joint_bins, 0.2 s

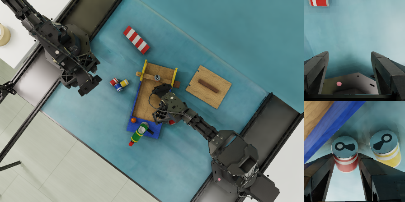R joints -7 29 10 12 75 20, 8 -115 23, -25 -36 -90, 83 -56 -1, 25. L joints -13 -37 50 -1 64 0, -50 268 167, -5 -20 -98, -97 24 1, 46. Camera -27 -23 1068, 5 3 -100, 59 -81 0

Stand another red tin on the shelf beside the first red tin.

130 117 132 125 128 130 0 128 128 128 128 128 128 193
